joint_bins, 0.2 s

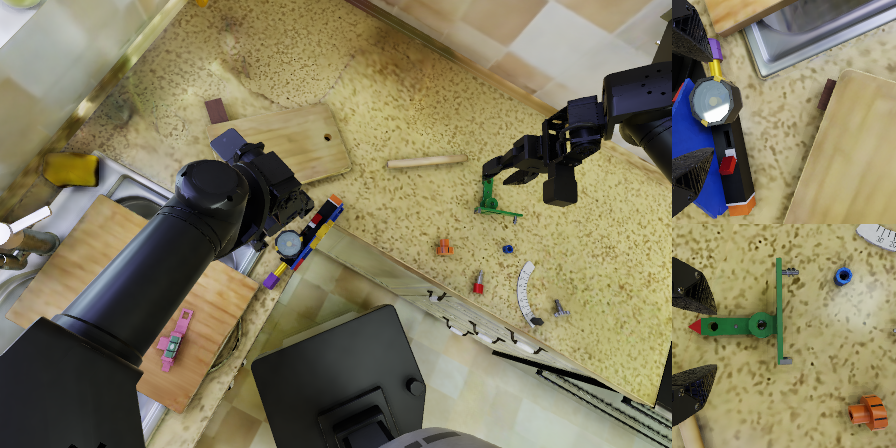R joints -90 -57 108 -47 24 -68 48, 432 -481 67, -5 5 -100, 49 87 1, 51. L joints -102 15 -125 -68 -163 24 64, 479 42 105, -12 -4 -99, 34 -94 0, 82. Camera 363 79 799, 13 -20 -97, -36 -92 14

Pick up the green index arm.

128 127 128 127 133 127 126 143 128 128 128 128 128 128 128 230
